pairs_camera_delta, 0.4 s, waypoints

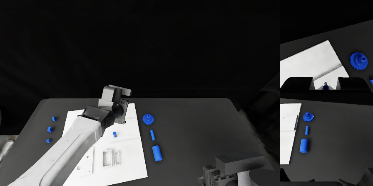R 209 268 376, -13 -5 99, 99 -11 13, 49. L -87 118 589, 18 2 98, 96 23 -18, 9. Camera 621, 2 -65 -76

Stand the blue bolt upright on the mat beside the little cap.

R: grip=-1 | L: position x=-154 y=+49 z=-44 rotation rx=+0.2 ry=-12.1 rz=-14.3 grip=-9
